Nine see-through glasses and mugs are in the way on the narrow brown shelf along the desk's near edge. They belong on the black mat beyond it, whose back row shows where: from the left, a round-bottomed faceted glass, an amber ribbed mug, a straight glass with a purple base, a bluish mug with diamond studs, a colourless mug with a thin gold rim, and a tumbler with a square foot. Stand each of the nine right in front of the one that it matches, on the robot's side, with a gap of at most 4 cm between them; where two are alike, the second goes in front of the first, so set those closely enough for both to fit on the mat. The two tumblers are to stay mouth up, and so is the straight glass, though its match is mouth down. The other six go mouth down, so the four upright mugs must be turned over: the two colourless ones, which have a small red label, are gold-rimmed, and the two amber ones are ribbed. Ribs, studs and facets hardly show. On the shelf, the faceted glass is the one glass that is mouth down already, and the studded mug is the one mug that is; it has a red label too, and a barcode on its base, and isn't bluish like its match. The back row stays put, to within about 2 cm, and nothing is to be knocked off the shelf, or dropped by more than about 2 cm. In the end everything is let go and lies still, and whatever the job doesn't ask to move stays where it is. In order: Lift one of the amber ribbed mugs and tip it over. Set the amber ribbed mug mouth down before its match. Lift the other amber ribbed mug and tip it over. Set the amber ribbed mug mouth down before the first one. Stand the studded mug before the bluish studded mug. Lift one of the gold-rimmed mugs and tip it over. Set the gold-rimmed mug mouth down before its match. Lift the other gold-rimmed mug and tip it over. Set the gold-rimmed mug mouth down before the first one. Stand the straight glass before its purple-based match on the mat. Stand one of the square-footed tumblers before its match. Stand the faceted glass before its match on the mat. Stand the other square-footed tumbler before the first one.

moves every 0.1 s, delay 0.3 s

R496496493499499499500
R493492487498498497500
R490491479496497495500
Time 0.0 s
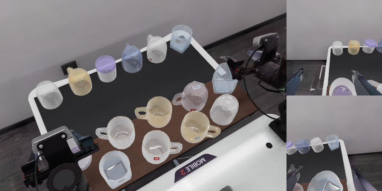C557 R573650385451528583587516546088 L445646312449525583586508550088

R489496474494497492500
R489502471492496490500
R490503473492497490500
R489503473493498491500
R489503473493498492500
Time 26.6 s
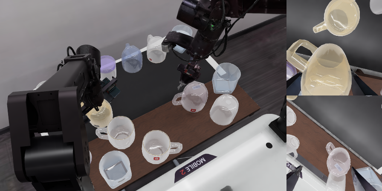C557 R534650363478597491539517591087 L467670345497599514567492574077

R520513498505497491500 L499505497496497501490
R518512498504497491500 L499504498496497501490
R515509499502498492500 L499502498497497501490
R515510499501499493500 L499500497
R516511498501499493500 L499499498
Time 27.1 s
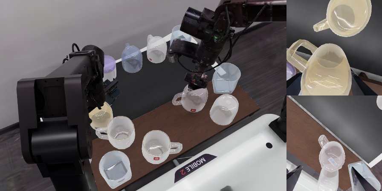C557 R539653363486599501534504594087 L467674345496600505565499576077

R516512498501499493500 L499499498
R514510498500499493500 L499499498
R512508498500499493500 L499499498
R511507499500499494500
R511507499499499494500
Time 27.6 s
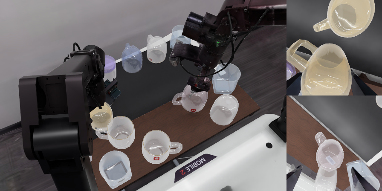C557 R541655363487599503533501594087 L467674344495600504564500577077

R512507499499500494500
R512506498499500494500
R510505498499500494500
R506504499500500496500
R503502500
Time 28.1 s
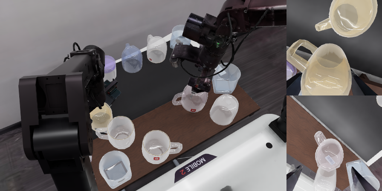C557 R542656363489599503533501595087 L467674344495600503563501577077

hold
hold
hold
R499511499499501499500 L500509502500500498490
R497521499 L500519503500501497490
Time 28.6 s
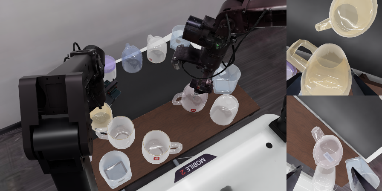C557 R544657363493600503533499595087 L467674344495600503563501577077

R496531500 L501526505500501497490
R495534501 L501527504
R496529501 L502521504
R495522501 L502515503
R496512502 L502510502
R497506501 L502508500
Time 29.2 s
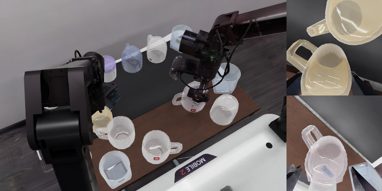C557 R545669362495600502533500595087 L466682345496600502563501578077

R497502501 L502505499
R498502501 L502504499
R499501500500501500460 L502502500500501498514
R499500500500501500460 L502500499500501498512
R498486501500501500460 L503486499500501498510
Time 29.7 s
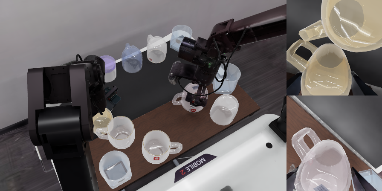C557 R544674362494600503533499595087 L466685346496600503563500578077

R497472502500501500460 L503471499
R489474507500502501460 L503463498
R483483512500504501490 L504463495
R481491514500505501490 L505466493497500498500
R479493515500506501490 L511468488
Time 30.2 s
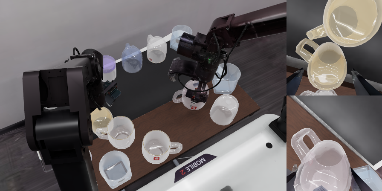C557 R543669363495600502533500594078 L465678347496600505563499577088

R476495516500507501490 L517471482498500499500
R479496514500506501490 L517477482
R477497516501506501490 L518483480
R473498520501507501490 L521486477
R468500523501508501490 L524489473499500500500
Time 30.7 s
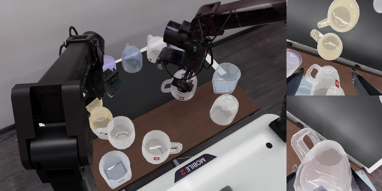C557 R533666369495600502541500591078 L469661344497600504564499577088

R469500523500509501490 L525494473
R470501522500509501490 L522500476
R471501521500509501490 L519504479
R482499513501506501490 L511504487
R484499512501505501490 L506506493500499501500
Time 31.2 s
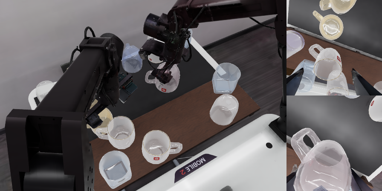C557 R520668378496600503551500586078 L480654334496600505564499577088

R482499513501505501490 L504508495
R481501514501505502490 L505509495
R486500511500505501490 L503506497
R488499509500504501490 L501504498
R490499508501503501490 L501502499
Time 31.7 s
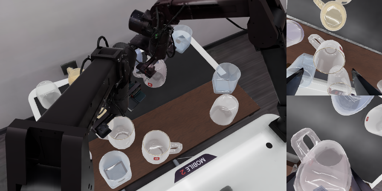C557 R510671385496600503558500581078 L484656329495600504564500577088

R491498506501503501490 L501503499
R493497505 L500503498
R494498505 L500503499
R494499505 L501502499
R493500506
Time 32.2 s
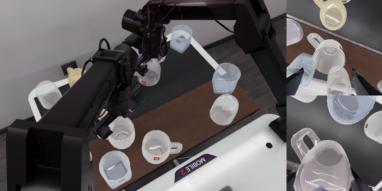C557 R506673388497600503562500578078 L484657328495600505563499577088

R494498505501502502490
R496496504
R497495503
R497495503
R496495503
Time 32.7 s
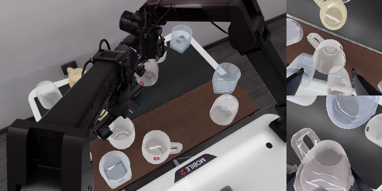C557 R504675389497600503563500578078 L485657328495600505563500577088

R497495502
R497495502
R498496501
R499496501
R499497501
R499497501
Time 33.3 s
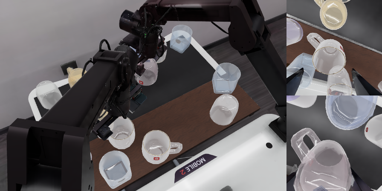C557 R504674390496600503564500577078 L485657328495600504564500577088

R499498501
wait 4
R500510501 L499511500
R499522503502500500490 L499521500
R499529503 L500526501
R499530503 L500526502
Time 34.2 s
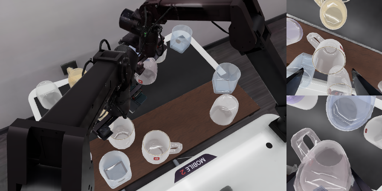C557 R503674390495600504564500577078 L485658328495600504564500577088

R499525502 L500520503
R500519502 L500515503
R500514501 L499509503
R501512500 L499505501
R502510499 L499502501
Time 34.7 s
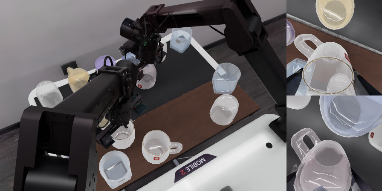C557 R503683391494600506564499577078 L485669327495600503563500577088

R502508499
R502506499499499498514 L500500501500501500460
R502505498499499498510 L500499501500501500460
R501489499499499499509 L499485501501501500460
R502476498 L499471501501501500460
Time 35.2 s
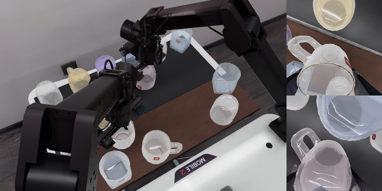C557 R502685392494600506564499577078 L485671328495600504563500578083

R503461497497501500500 L496464506509504499460
R503451497496502502500 L494467510516507498490
R504459496491504505500 L493472513520509498490
R504471495486506509500 L494475517521509498490
R504479495483507511500 L495475520522510497490
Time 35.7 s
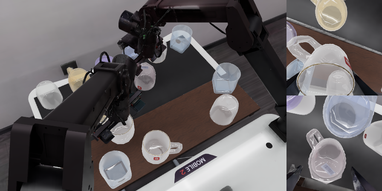C557 R501674392493600506564500577087 L484662329497599510566494575078

R501478495483508512500 L495475521523510497490
R500476494482508512500 L496474522524510497490
R499475493482507512500 L497474523524510498490
R499474494483507513500 L498473524525510498490
R499474495483507513500 L498473525525510497490
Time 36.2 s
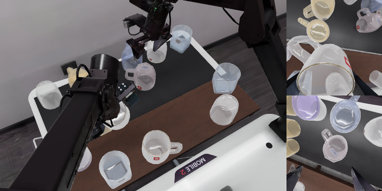C557 R502659393476596489570525567087 L481652334505592539574471561078

R498474495483507513500 L499472526525511497490
R498475495482507513500 L500472526526511497490
R498474495482507513500 L501471525527511497490
R498474496482508514500 L501470525527511497490
R497473497483508514500 L502469525528511498490
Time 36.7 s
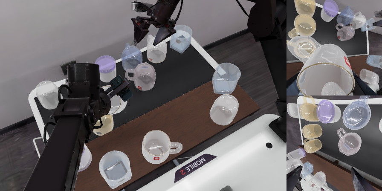C557 R502647393455585471569553549087 L479645341515575564579452538078

R496471497483507514500 L503469524529511498490
R493474493483507514500 L504470523529511498490
R492476490482507514500 L504469523528511498490
R488483487483507515500 L505469522529512498490
R487488486483507515500 L506469521529512498490
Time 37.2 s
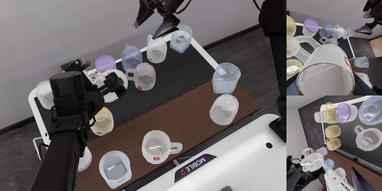C557 R501635393435565461561575524087 L478640348528551581579439510078

R486492487484507515500 L507470520529511498490
R487493487486505514500 L507470518527510499490
R491493491490503510500 L506473512521507500490
R493493493492502508500 L506475508519506500490
R494495493492502508500 L505479507517505500490
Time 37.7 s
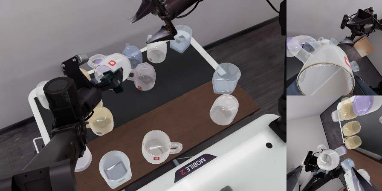C557 R497630388419541458546589497087 L480636357543521588574437479078

R494496492493502508500 L505481507516505500490
R494496492494501506500 L505481507515504501490
R495495491496500505500 L506481507513504501490
R496497491496500504500 L506480507512503501490
R497498493497499503500 L504482504510502501490
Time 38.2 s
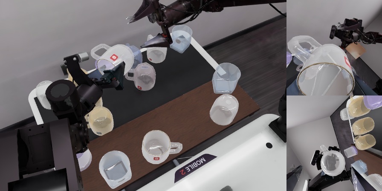C557 R494630385413527460536592484087 L481634361549505587571440464078

R498498497 L502483502509501501490
R500499497 L501484501508501502490
R500500497 L501485501507501502490
R500500497 L501485501507501502490
R500500497 L501486501506501502490
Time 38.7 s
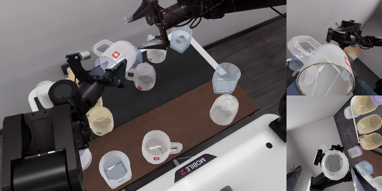C557 R493628383411522460532593480087 L483632363551499586570441459078

R500501497 L501489500505501501490
R500501498 L500493499503500501490
L500495500
L500498500
hold
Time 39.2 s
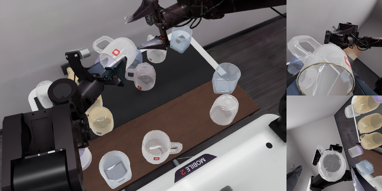C557 R493628383411521459532593480087 L483630363552496586570444455078

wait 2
R496503491
R492504481
R487502476499500499500
R484496478
R485496482
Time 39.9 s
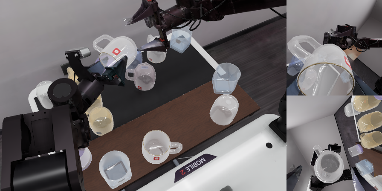C557 R492629380412521458532592479087 L483629363552495585570445455078

R486496484
R490497490
R492497492
R496498497
R497497500
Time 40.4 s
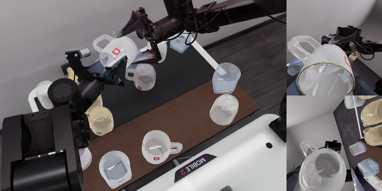C557 R486630369413522456533592479087 L483629363552496586570445455078

R499497502500502501460
R499497502500502501460
R500499501500502500460
R500499502500502500460 L499498501
R499499502500501500460 L499498501
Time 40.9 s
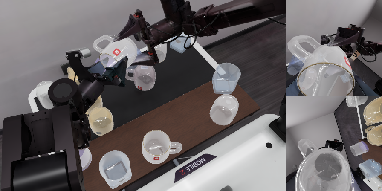C557 R484629367412521457532592479079 L483629363552496585570445455078

L499499500500500500514
L499500499500500500511
R505500509 L495500492500500500509
R510498515 L491506484497501499500
R517500521507499498490 L491511474495503501500
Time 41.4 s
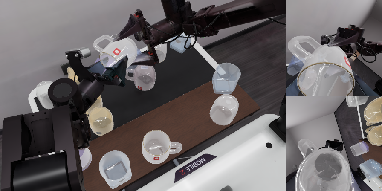C557 R484629367412521458532592478079 L483628363552495586570446454082

R521501521512497496490 L492514469493504502500
R523501517516495494490 L502520469490507508500
R523501516519495494490 L510525472487509513500
R523504515520495493490 L516530473485511515500
R524505515520496492490 L517532473485511515500
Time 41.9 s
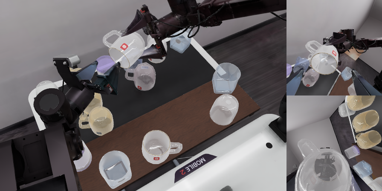C557 R490633376413531462540590483079 L478625354551495586573451453088

R523506515520496492490 L518531473485511515500
R522506515520495492490 L519530472485511516500
R521507515519495492490 L520529472485510516500
R522507515519495492490 L520529472485510516500
R521508515519496493490 L519529472485510516500
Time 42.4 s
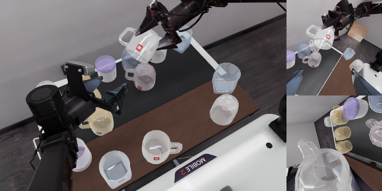C557 R501638385421555472555583511079 L483631344560521577578465449088

R519508515519496493490 L519528471485510516500
R518511514519496492490 L519527470486509516500
R519514514519496491490 L518526470486509516500
R518515514519496491490 L517526471486509516500
R516515515519497492490 L517526471485509516500
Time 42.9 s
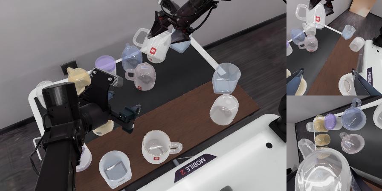C557 R512644393433574489566566536079 L492639334560548564579481441088

R514515516519497493490 L517526471485509517500
R512516515520497493490 L516525471485508517500
R510518514520497492490 L514525471486508517500
R508519513520497492490 L513526472486507516500
R505518512519497493490 L510524475486505514500
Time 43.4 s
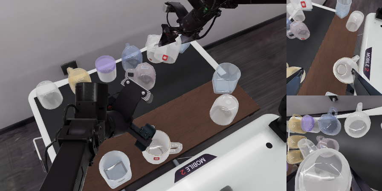C557 R522655399448585510575540553079 L500646325551571549573495432088

R502515511518497494490 L507521478487504512500
R499508509514498496490 L503517482490503509500
R498507508511498497490 L502516484491501506500
R498508506509499498490 L501515486492500504500
R499509504507499498490 L501515486492500503500
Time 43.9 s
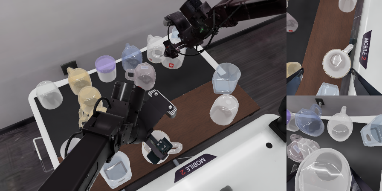C557 R527666403460586531577513563079 L507652318538585537566503425088

R498506504507499498490 L500514487493501502500
R497504505506499499490 L499513487493501502500
R497504505504499500490 L498511488493500502500
R497505504503499500490 L497511488493500502500
R498505503503499500490 L497510488493500501500
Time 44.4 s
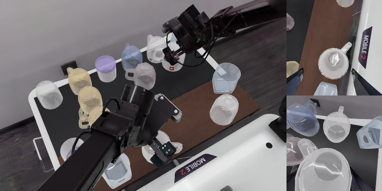C557 R527670404464585539576503565079 L508654317535587535565504424088

R498502503 L498510488493500501500
R497499503 L499508490494501501500
R496497503 L500505494496501500500
R497498503 L500502496
R497498503 L500501498
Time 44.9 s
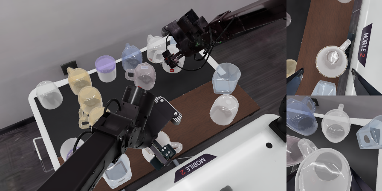C557 R527673404465584541575500566079 L508656315534589532565502424088

R498498503
R498498502
R499498501
hold
hold
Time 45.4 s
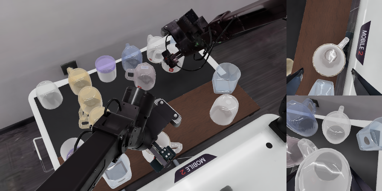C557 R527673404464584541575500566079 L508657314534589529565500424088

hold
R498512503500501500490 L503510503
R497525504500502499490 L506520505
R498530504 L507524508
R499527504 L508523510
R498519503 L506518509
R498513502 L505513507
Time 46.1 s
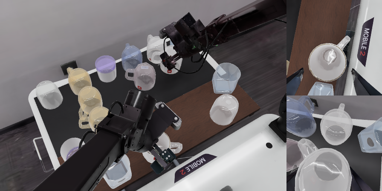C557 R526678406465584542575499566079 L508663314534590527564499423088

R500508501 L503507506
R501507500 L501505505
R501505499 L500502504
R502504498 L500501503
R502502498499500500514 L500499503501499500460
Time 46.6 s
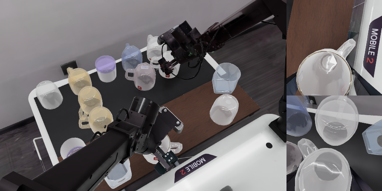C557 R525685407465583543576499565079 L511670316535590528564499423088

R502501498499500500510 L499499502501499500460
R505487493499500500508 L500485502500499500460
R511475487 L500470503500498499460
R514470482496500499500 L500467508500496493460
R515474478494500499500 L501474511500494488490
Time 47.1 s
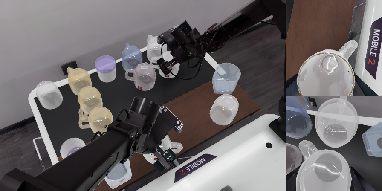C557 R524684408464582544576499565086 L511670316534590528564499423078

R514480477494499500500 L502480509498494486490
R511482474490497506500 L504477512498493483490
R509483471486495512500 L504474516499491479490
R507483470484493515500 L504473517499491478490
R505484469485493516500 L505472518499491477490
